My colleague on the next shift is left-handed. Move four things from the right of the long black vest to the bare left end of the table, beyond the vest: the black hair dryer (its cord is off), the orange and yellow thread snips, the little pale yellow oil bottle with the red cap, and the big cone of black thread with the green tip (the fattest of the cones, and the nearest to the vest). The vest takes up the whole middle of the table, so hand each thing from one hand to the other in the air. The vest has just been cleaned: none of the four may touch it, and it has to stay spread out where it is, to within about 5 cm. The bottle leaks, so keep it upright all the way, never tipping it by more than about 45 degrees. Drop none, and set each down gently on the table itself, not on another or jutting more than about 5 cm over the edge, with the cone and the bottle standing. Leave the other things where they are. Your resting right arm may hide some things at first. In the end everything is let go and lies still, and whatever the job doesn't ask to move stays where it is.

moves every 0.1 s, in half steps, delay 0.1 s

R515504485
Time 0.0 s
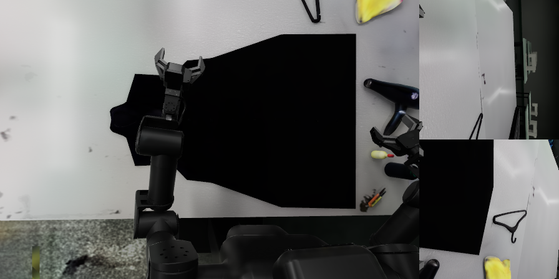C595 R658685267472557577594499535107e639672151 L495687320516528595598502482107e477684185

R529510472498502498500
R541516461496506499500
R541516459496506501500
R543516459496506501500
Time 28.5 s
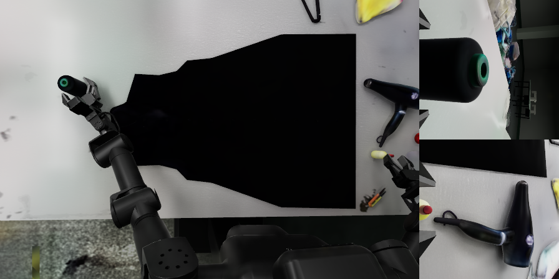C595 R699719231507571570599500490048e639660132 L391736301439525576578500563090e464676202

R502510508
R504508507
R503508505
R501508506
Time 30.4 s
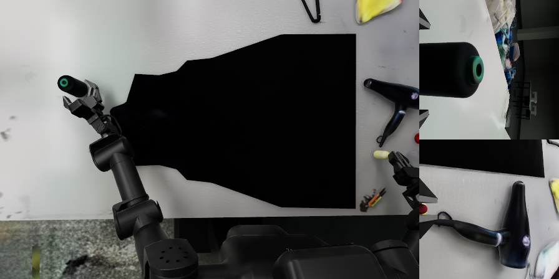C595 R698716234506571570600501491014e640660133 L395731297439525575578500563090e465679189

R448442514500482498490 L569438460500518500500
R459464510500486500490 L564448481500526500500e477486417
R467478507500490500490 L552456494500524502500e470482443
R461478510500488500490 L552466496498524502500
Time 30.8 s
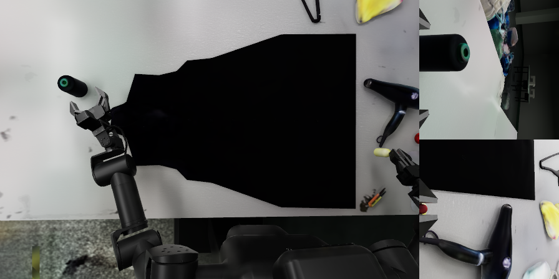C595 R688705237499571571600500502014e641657130 L407720290450525583585499552090e464680169

R451480512500486500490 L559470498500524500500
R446484515500486500490 L556472497500524500500
R442490516498486500490 L558478495500524500500
R440494516498484500490 L560482492500524500500
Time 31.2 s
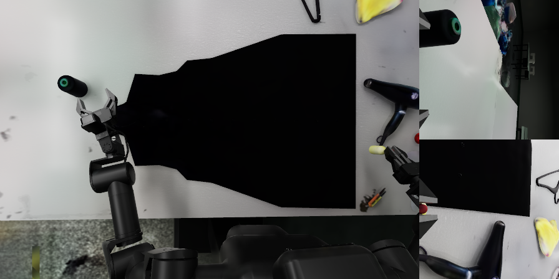C595 R678702240491571570599500512014e642655129 L420714290466525591594500535090e460676160

R440498516500484500490 L562486492500524500500
R440500514500486500490 L562492492500524500500
R440500516500486500490 L562496492500524500500
R442500516500484500490 L563498489500522500500
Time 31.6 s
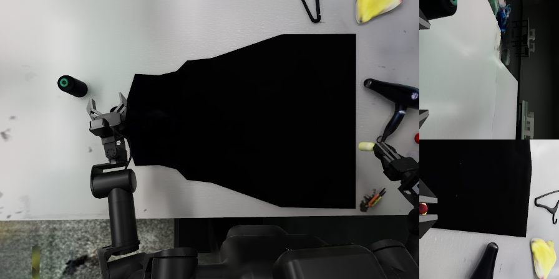C595 R667701243485570569598500521014e642655129 L431712288480525595598500521090e458674156

R442502516498484500490 L563498489500522500500
R440502516500486500490 L563498489500524500500
R440502516500486500490e502506510 L561496490500524500500
R440500516500486500490 L561498490500522500505
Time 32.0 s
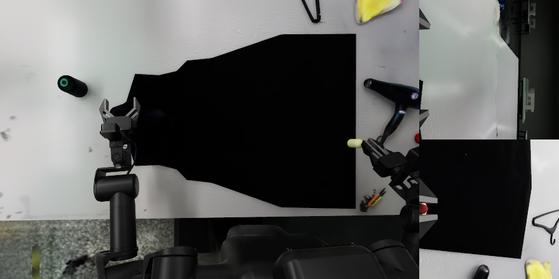C595 R656701246478571567595500531014e644654130 L443712286495525597600500505090e457672152

R440498518500484500490 L564498491500522500505
R440498518500484500490 L564498491500524500505
R440500518500486500490 L563496489500524500500
R440500518500486500490 L561496490500524502500
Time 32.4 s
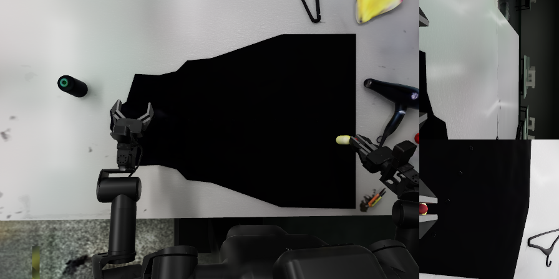C595 R644701250471571564591500541014e646655133 L455712284511525596599500489095e455670151

R440500518500484500490 L563496489500524500500
R440498518500484500490 L563496489500522500500e500498500
R440498518500486500490 L563498489502522500500e500500500
R440498518500486500490 L563498489502522500500
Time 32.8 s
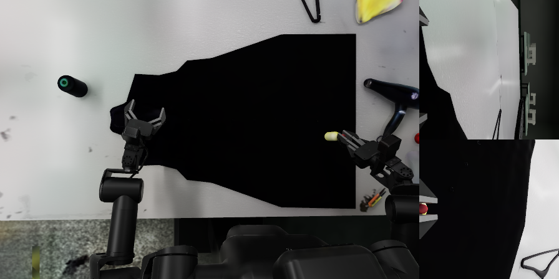C595 R632701253465571561587500550014e649656137 L468711282526525593596500473095e453668150

R440500518500486500490 L562498492500524500500
R442500518500484500490 L562496492500524500500
R440498518500484500490 L562494492500524500500
R442498518502486500490 L564494491500522500505
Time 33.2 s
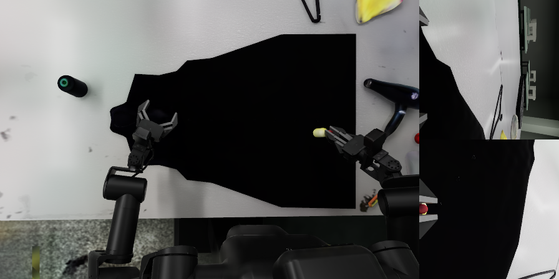C595 R621702257459571557581500558014e652658144 L480711280541526587590500457095e451668152

R440498518502486502490 L564494491502522500505
R440498516500484500490 L564496491502524500500
R440498518500484500490 L562496492500524500500
R440498518500486500490e504518548 L560496492500522500500
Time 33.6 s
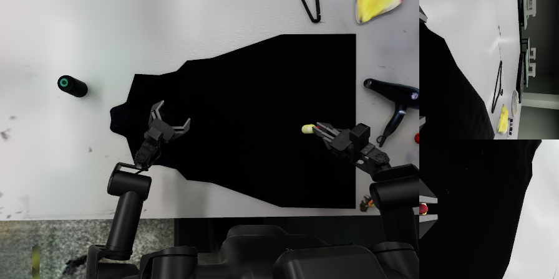C595 R609701260453571553575500567014e655660152 L493711278555526580582500443100e450668154

R442500518500486500490 L564496491500524500500
R440498518500486500490 L564496491502524500500
R443500520500486500490 L562494492502522500500
R443500520500484500490 L561496490500522500500
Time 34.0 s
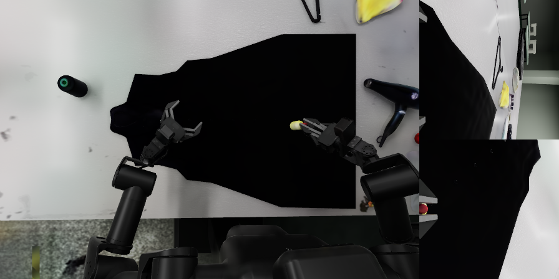C595 R597701263448571547568500574014e655663162 L505711275567526570572500431100e449669159

R445500519500486500490 L562496492500524500500
R442498518500486500490 L562494492502524500500
R442498518502486500490 L560498492500522500500
R441498520502484500490 L561498490500522500505
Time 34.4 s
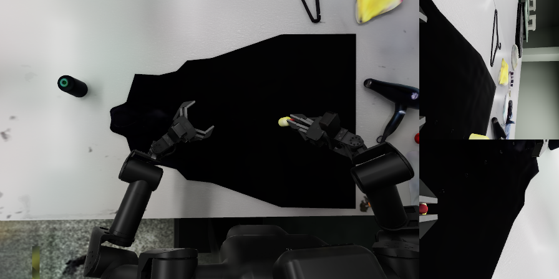C595 R586701267443571542560500580014e655665173 L518710273578526558560500420100e449670164

R440500518500484500490 L562496492500524500505
R440498518500486502490 L560498492500524500505
R440498518500486502490 L560496494502522500500
R440500518500486500490 L562498496502520500500
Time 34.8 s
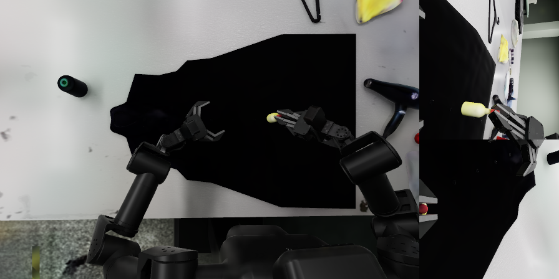C595 R575701270439571536551500586014e652667183 L530710271586526544546500411105e451673170

R442498518500486500490 L560500496500518500500
R462498512500492500490 L539500500500510500500
R469498510500494500490 L531500504500506500500
R467500511500492500490 L534504506500506500500
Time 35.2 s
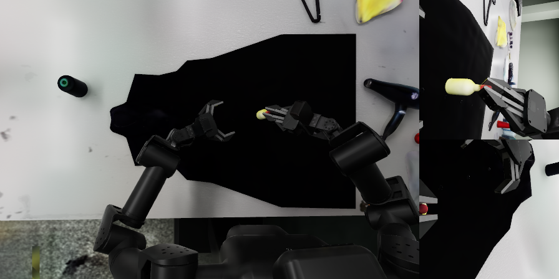C595 R565701273437571531544500590014e649668192 L539710270590526535537500407105e454675176

R465498511500492500490 L536502505500506500500
R475498509500494502490 L523502504
R479498506500494502490 L519502504
R480500504 L517504505500502500500
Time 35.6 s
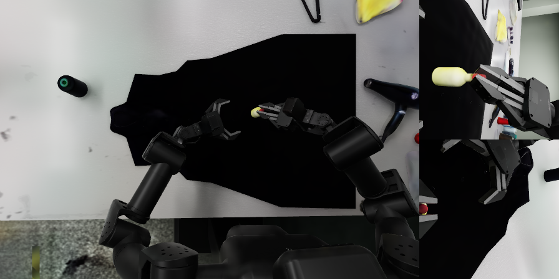C595 R560701274435571528540500592014e646669197 L545711271591526533534500406105e457677178

R480498504500496500490 L515502505
R484500503 L511502506
R489500504 L511502504
R488500502500498500490 L511502504
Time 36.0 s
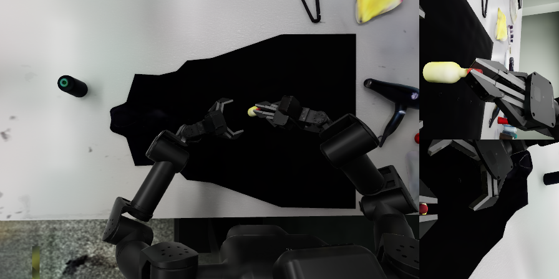C595 R557701275435571527538500593014e645669199 L548712271591526532533500406105e459678180

R489500504 L511502504
R487500505500496500490 L511502504
R490498502 L507500503
R496498501 L503500504
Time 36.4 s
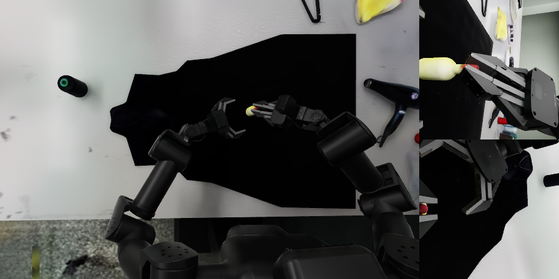C595 R555701276434571525536500593014e644669201 L550712272591526532533500406105e460678180

hold
hold
hold
hold
L516502507500502498460
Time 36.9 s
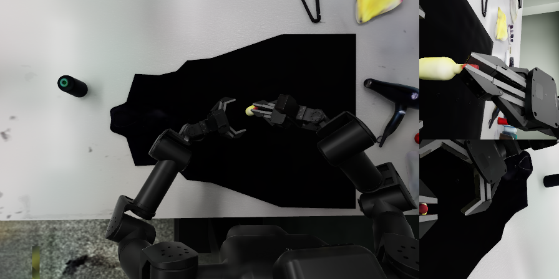C595 R555701276434571525536500593014e644668201 L550712272591526532533500406105e461679181

L527506513500502498460
L529506515500500500466
L516504509500500500485
L513504505500500500492
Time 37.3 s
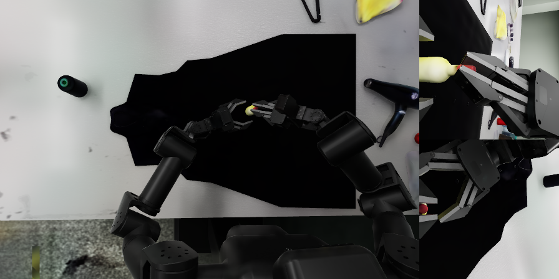C595 R555701276434571525536500593014e644668201 L554713274591526531533500406066e464680183

L513504505500500500495
L515502505
L514504507
L513504505
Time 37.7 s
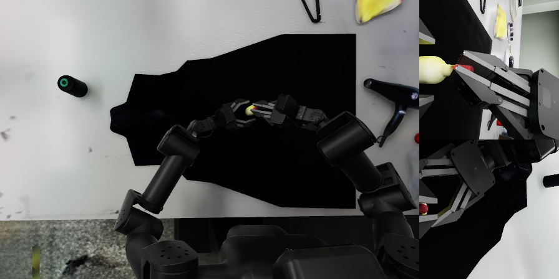C595 R555701276434571525536500593014e644669201 L557714275591526531533500405061e466680185

L513504505
L509502504
L505500503500500500460
L500500502500500500460
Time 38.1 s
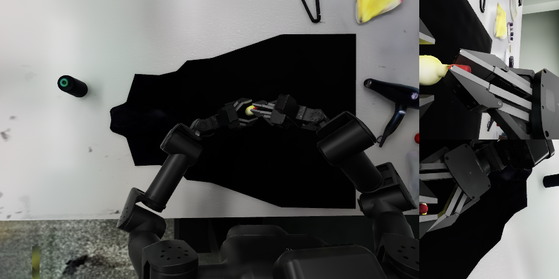C595 R555701276434571525536500593014e644669201 L559715276591526531533500405056e467681186

L500502500500500500460
L500500500500500500469
L500500500500500500469
L500500500500500500469
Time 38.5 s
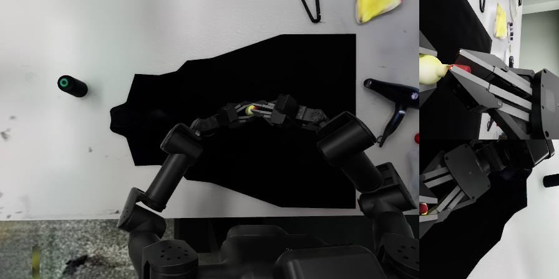C595 R555701276434571525536500593014e644669201 L559715276591526531532500405032e467681186

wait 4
R500500500500500500522
R500500500500500500522
R500500502500500500519
R500500502500500500505
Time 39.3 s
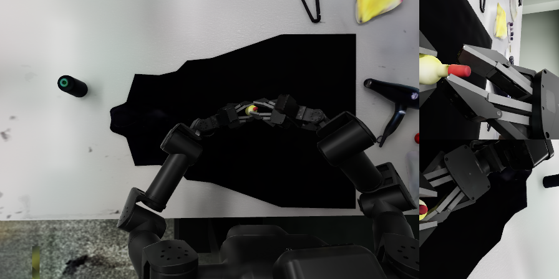C595 R555701275434571525535500594031e644668201 L559715276591526531532499405032e467681186

hold
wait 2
R517484495 L479500506500498500490
R534468487500502500500 L458500514
R551470480498508498507 L440502516500492500490
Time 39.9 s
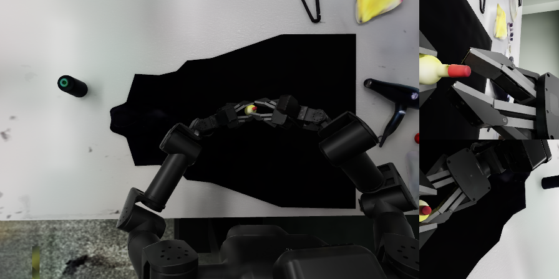C595 R557699275434571525535500594034e645668200 L557715277591526532533499406032e466681186

R554478475496512499507 L437504513500486500490
R553492471496516499508 L440504504500482500490
R555504469496520499505 L439502500500478500490
R554512463492522500506 L438500496500478500490
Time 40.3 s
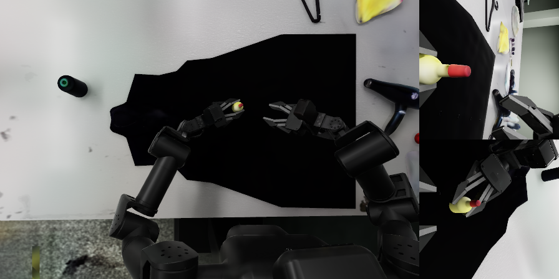C595 R568695269437571530545502589043e649668191 L543715279586526543545500411032e461679180

R554514463491522498500 L438502496500478500490
R552512463491522498506 L438502498500476500490
R549512462492522500500 L440502496500476500490
R549512462494522499506 L440502496500476498490
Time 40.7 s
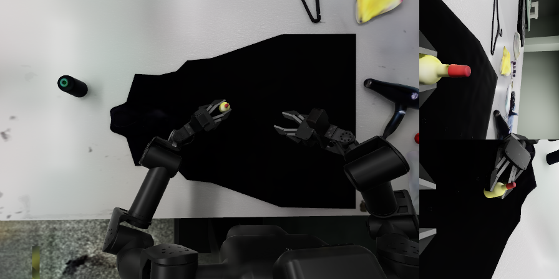C595 R577697264442574535557506582048e650669181 L532716279579526555557500418032e458677172

R551514461492522500500 L438502496500476498490
R551514461492524500505 L438502496500478500490
R552514463492524500500 L438500496500478500490
R551514461492522500505e495492436 L438500496500476500490
